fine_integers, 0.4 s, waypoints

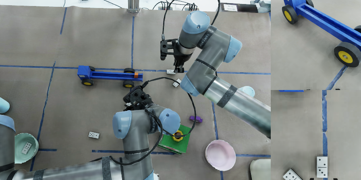R 594 -218 54, 0 -1 -100, 100 -2 0, 35. L 416 -6 30, 41 39 -82, 69 -72 0, 44. Camera 195 -22 807, 35 0 -94, 2 -100 1
59408,-21805,5445,22353,21948,-186,3460,41641,-554,2993,-26001,-10442,-8174,4358

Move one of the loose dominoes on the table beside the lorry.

59408,-21804,5445,22355,21942,-197,3384,41645,-529,2331,-25986,-10462,-8177,283
